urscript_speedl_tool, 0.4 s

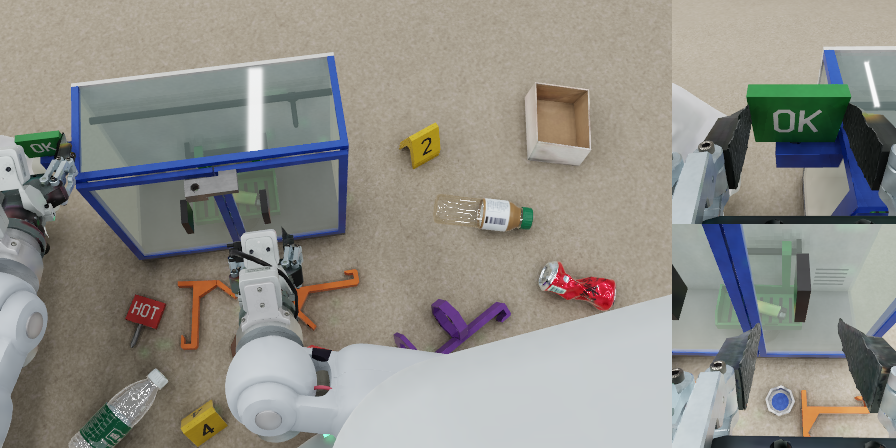R -100 906 321, -11 62 78, 99 0 14, 51. L -383 800 412, -13 42 90, 99 0 14, 56. Camera 1172, 0 94 35, 100 0 0

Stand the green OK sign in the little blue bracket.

speedl(in_tool([0.028, 0.009, 0.076, -0.01, 0.01, 0.00]), a=5) # right
rq_move(195) # right
speedl(in_tool([0.002, 0.000, 0.000, 0.00, 0.00, 0.00]), a=5) # left
rq_move(218) # left
